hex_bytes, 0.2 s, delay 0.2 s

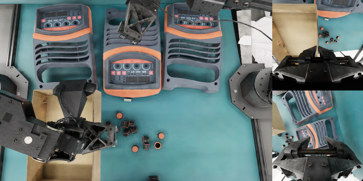R -11 463 284, -35 93 12, 31 -1 95, 63. L -103 503 -18, 14 99 2, 99 -14 2, 2. Camera 675, 1 98 20, 100 -1 0

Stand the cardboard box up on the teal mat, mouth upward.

80080080080080080000079A6D48B28788007F7FFF
